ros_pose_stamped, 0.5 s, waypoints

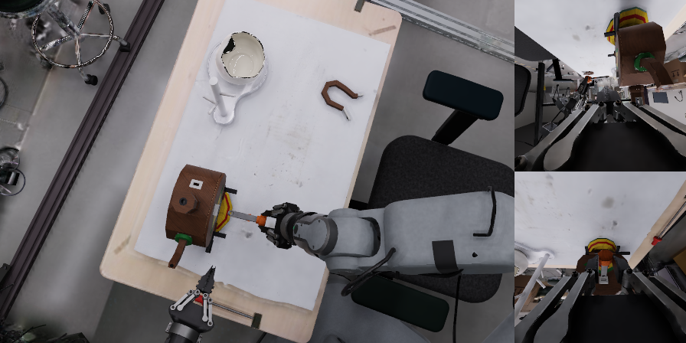R 388 -248 171, 42 21 -88, -43 90 1, 26. L 408 -102 226, 24 -85 -46, 96 28 0, 0. Camera 399 -233 1037, 8 -11 -99, -78 -62 1
right_pose: {position: {x: 0.3881, y: -0.2477, z: 0.1712}, orientation: {x: -0.212, y: 0.947, z: 0.056, w: 0.235}}
right_gripper: {position: 0.0258}
left_pose: {position: {x: 0.4076, y: -0.1022, z: 0.2255}, orientation: {x: 0.515, y: 0.684, z: -0.311, w: 0.413}}
left_gripper: {position: 0.0000}

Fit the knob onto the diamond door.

right_pose: {position: {x: 0.3983, y: -0.2441, z: 0.1707}, orientation: {x: -0.212, y: 0.947, z: 0.055, w: 0.234}}
right_gripper: {position: 0.0000}
left_pose: {position: {x: 0.4078, y: -0.1023, z: 0.2257}, orientation: {x: 0.515, y: 0.683, z: -0.311, w: 0.414}}
